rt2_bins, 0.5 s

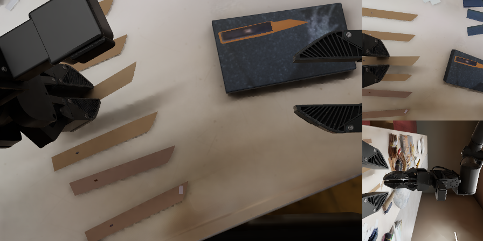R 353 -51 156, 0 100 0, 100 0 0, 40. L 343 166 72, 3 -28 -96, -90 -42 10, 15. Camera 302 21 708, 3 7 -100, -1 -100 -7

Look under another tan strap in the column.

0 128 128 128 128 128 128 161 126 135 89 184 131 129 230
